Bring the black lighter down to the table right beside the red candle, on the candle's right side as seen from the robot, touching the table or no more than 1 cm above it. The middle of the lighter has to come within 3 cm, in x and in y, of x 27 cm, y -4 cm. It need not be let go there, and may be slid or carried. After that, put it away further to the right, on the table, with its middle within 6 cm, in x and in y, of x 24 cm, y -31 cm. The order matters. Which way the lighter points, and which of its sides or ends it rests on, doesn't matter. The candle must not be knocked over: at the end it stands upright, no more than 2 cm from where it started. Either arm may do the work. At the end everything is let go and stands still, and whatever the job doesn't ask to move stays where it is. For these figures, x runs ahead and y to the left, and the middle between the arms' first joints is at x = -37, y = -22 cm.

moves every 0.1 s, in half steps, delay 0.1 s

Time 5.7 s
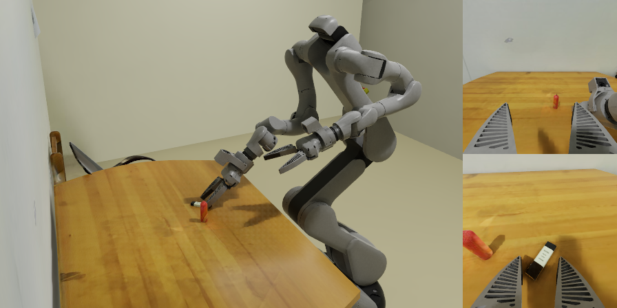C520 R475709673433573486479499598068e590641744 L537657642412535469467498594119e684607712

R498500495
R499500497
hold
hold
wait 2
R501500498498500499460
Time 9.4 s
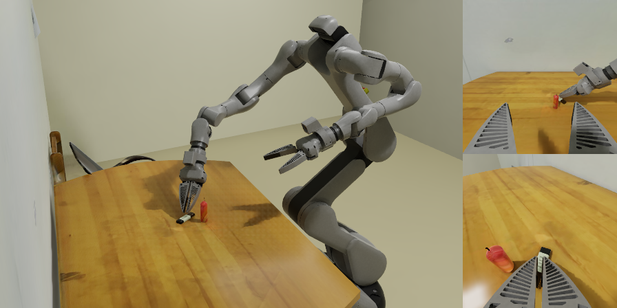C520 R459706646485572432403501522009e525633767 L537657642412535469467498594119e684607712

R500500500500500500500
R500500500
R499506502
R502508501
R502504501
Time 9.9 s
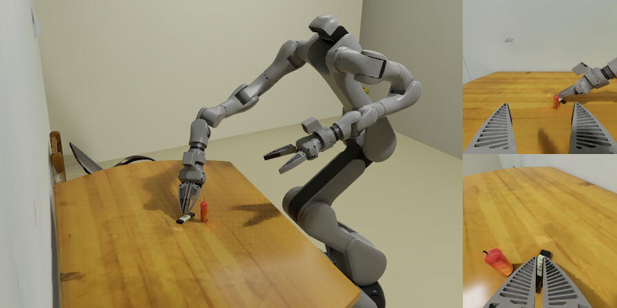C520 R459706644485572432402501522010e525633765 L537657642412535469467498594119e684607712

R502504501
R502504501
R501502503502500501540
R502500505502502501540
R503500510502504501526
R502502511502504501508
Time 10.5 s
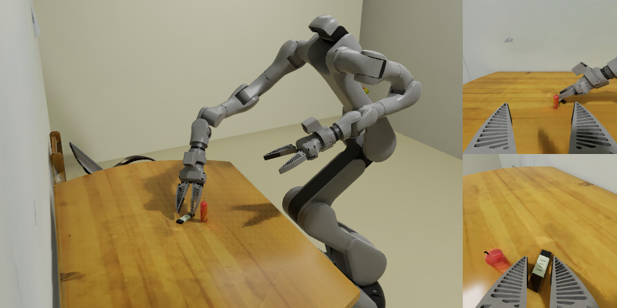C520 R459706644484572432403500522047e525633765 L537657642412535469467498594119e684607712

R502508511502504501500
R501510509
R502510507
R499508504
R497510503500502500500
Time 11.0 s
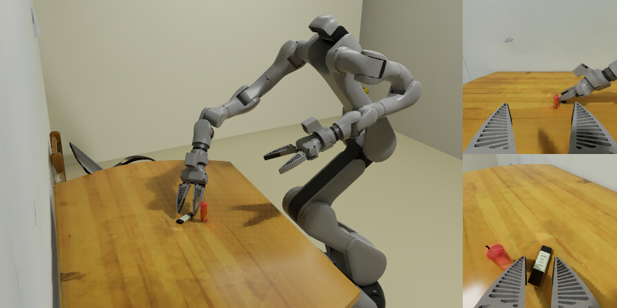C520 R460707646483573433403499524052e526634767 L537657642412535469467498594119e684607712

R497510501
R500508500
R500508500
R498506499
hold
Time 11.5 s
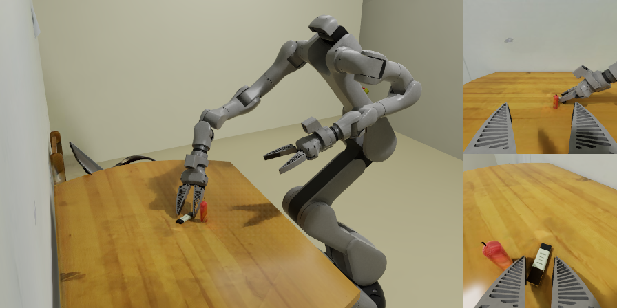C520 R460709646482572433403500525052e527635767 L537657642412535469467498594119e684607712

hold
hold
hold
R502500501500500500460
R502500501500500500460
R502500501500500500478
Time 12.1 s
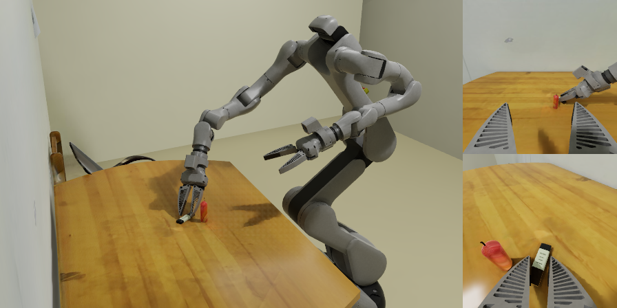C520 R460709646482572433403500525029e527635766 L537657642412535469467498594119e684607712

R499502502500502500488
R499502502500502500488
R501502503500500500488
R499492496
R500484489500496500490
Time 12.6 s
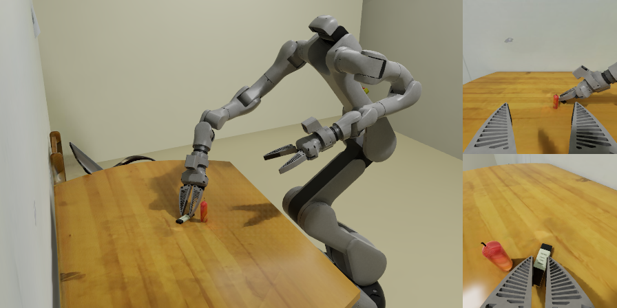C520 R460709646482572433403499525024e527635766 L537657642412535469467498594119e684607712

R499484478
R496490475500494500490
R499492474
R496490477
R497490478499496502490
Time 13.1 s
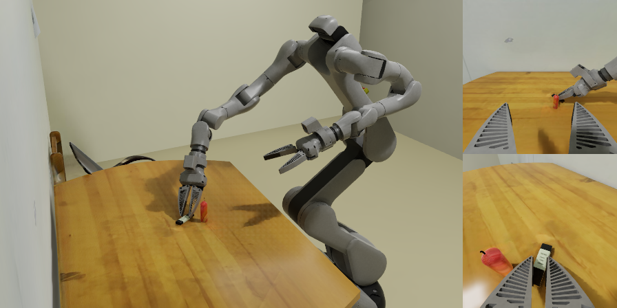C520 R460709643485573433403500523024e526632762 L537657642412535469467498594119e684607712

R501492481
R497494484
R498500487
R500502489
R501498492
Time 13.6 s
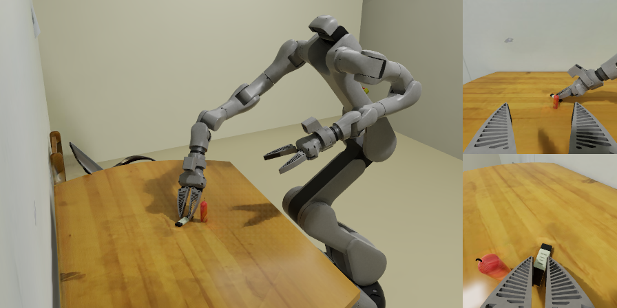C520 R459709640485573433402500522024e526631759 L537657642412535469467498594119e684607712

R500496494
R500496494
R499496496
R501496496
R501496496
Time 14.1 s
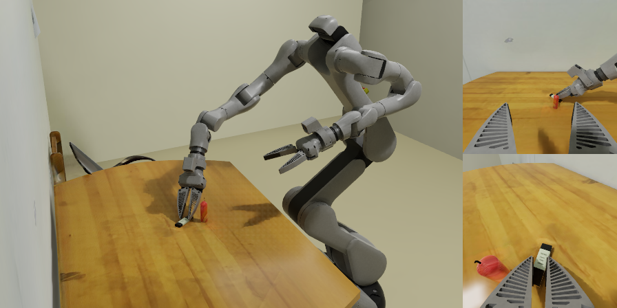C520 R459709640485573433402500521024e526631759 L537657642412535469467498594119e684607712

R501496496
R499496497
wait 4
R500502500500498500515
R500504500500498500515
R497504501500500500512
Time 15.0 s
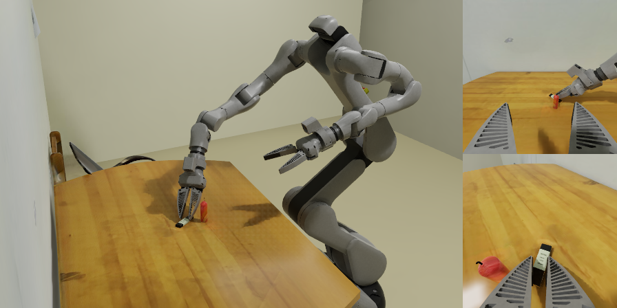C520 R459709639486573433402499520030e526630758 L537657642412535469467498594119e684607712

R500506500
R500506500
R500506500
R500504500
hold
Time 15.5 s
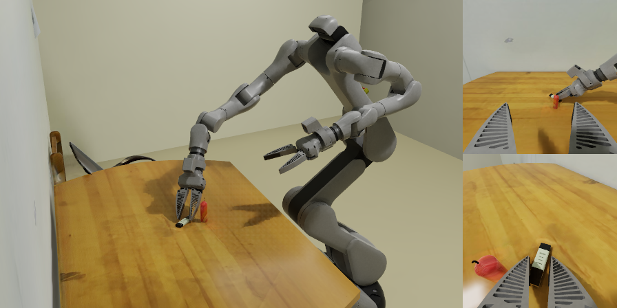C520 R459710639485573433402499521037e526630758 L537657642412535469467498594119e684607712

hold
hold
R502502501500500500475
R500500500500500500475
R500500500500500500486
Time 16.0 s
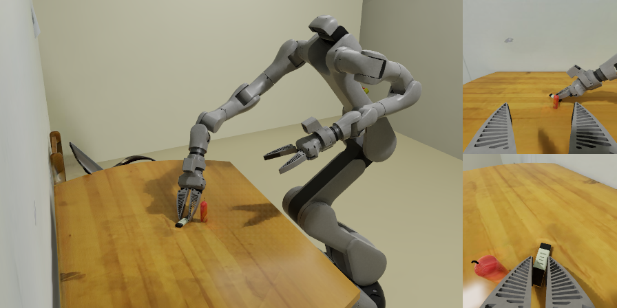C520 R459710639486573433402499520025e526630758 L537657642412535469467498594119e684607712

R499502502500500500487
R500500500500500500487
R502502501
R501502503
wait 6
R496490516
R490480533
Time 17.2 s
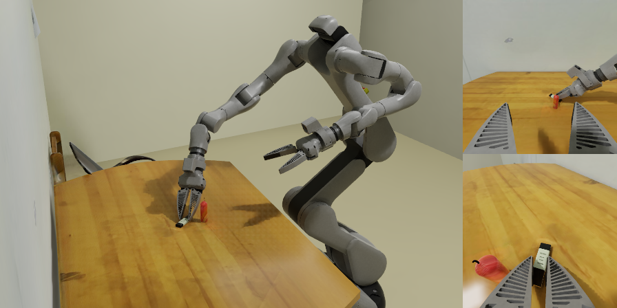C520 R459710640486573433402499520025e526631759 L537657642412535469467498594119e684607712

R485478554498504499490
R485480569498508499490
R487488570501508498490
R487494570501512498490
R484492573500518500490
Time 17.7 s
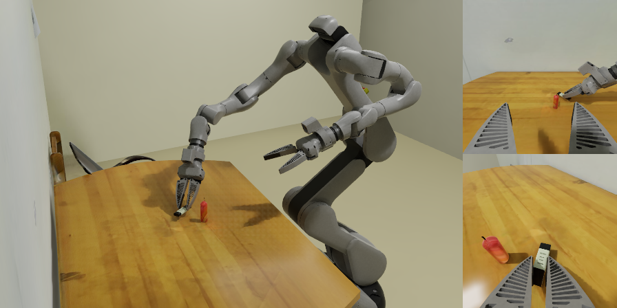C520 R456705653483572433403499524025e525634772 L537657642412535469467498594119e684607712

R491498571500518500490
R496504571501520498490
R492504574501522498490
R496506569501522498490
R496508569501522498490e543530528
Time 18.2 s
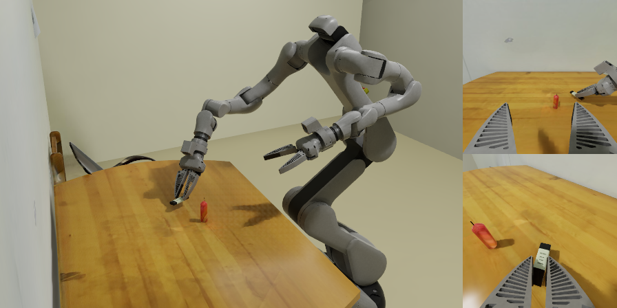C520 R452703670470572437409499542025e531640785 L537657642412535469467498594119e684607712

R497508571501522498490
R499512568501520498490
R500514566501518498490
R496514564501516498490
R498512559501514498490
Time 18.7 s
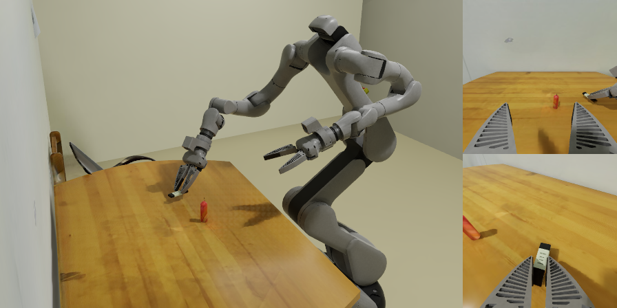C520 R449703687460572444418499557025e540646791 L537657642412535469467498594119e684607712

R501510539499510497490
R500512530498506499490
R497510526
R495508526500504500490
R495504519
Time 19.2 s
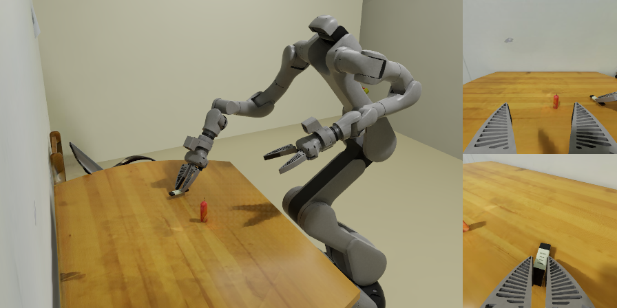C520 R448706697456572447422499563025e544648796 L537657642412535469467498594119e684607712

R496504516
R495502513
R498498506498502499490
R497500503
R499504502e498496512
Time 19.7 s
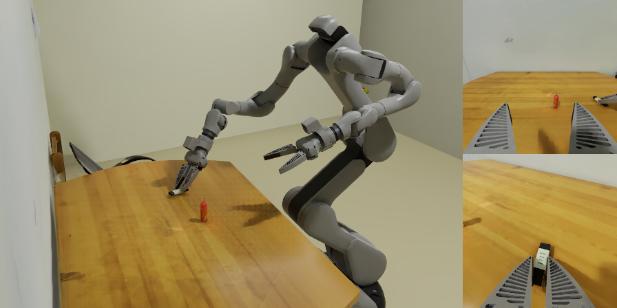C520 R448708701456573448423499564025e545647798 L537657642412535469467498594119e684607712

R499508504e497496514
R494506506
R494500500
R497498497
R497498497
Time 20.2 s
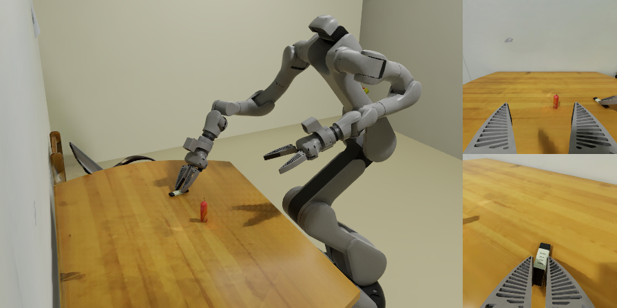C520 R448710702456573448423499564025e545647800 L537657642412535469467498594119e684607712

R497496497
R498496495
R499496497
R499498497
R499496497499500502536
R500496500499500502536
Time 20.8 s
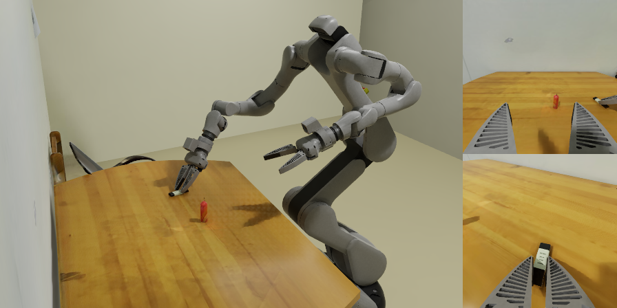C520 R448709701456573447423499564030e545647800 L537657642412535469467498594119e684607712

R501488503500500500525
R502480505500500500505
R509458516497502501500
R515442524497502503500
R530444534494500506500
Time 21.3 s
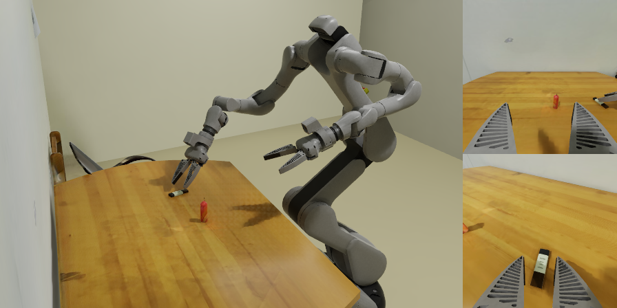C520 R448701702454571446423500564058e546647802 L537657642412535469467498594119e684607712

R537446539490500509500
R536464536494500506500
R530480528497500503500e528492546
R515492516e513492528
R504500512
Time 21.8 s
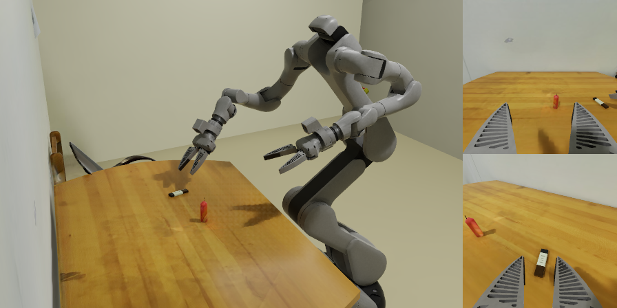C520 R454690709451565442423499564058e553646813 L537657642412535469467498594119e684607712

R501500504
hold
hold
hold
hold
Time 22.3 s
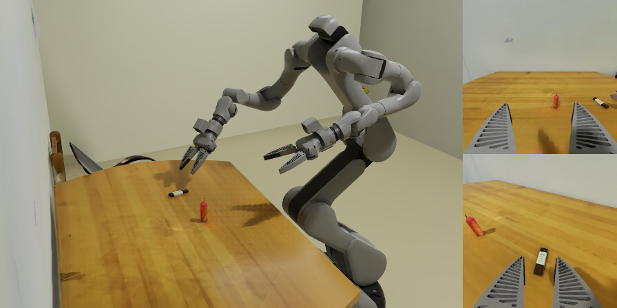C520 R455690709451565442423499564058e554646814 L537657642412535469467498594119e684607712

hold
hold
hold
hold
hold
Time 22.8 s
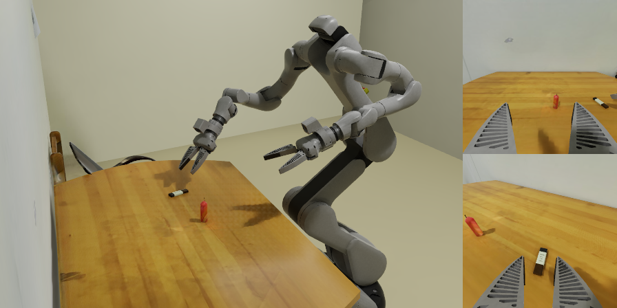C520 R455690710451565442423499564058e554646814 L537657642412535469467498594119e684607712

hold
hold
hold
hold
hold
